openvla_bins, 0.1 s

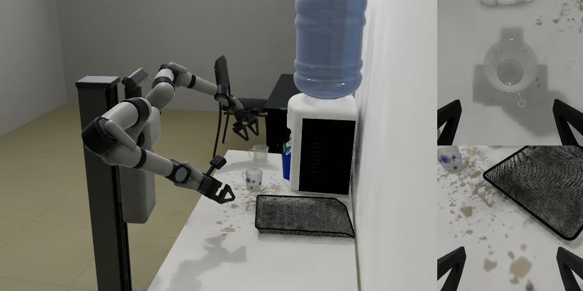R 18 166 1683, 65 35 67, 62 27 -74, 89. L 156 -45 2284, 47 88 -3, -57 28 -77, 89. Base. Camera 873, 0 -94 -34

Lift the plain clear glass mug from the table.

128 128 128 128 128 128 253 128 128 128 128 128 128 253 132 127 128
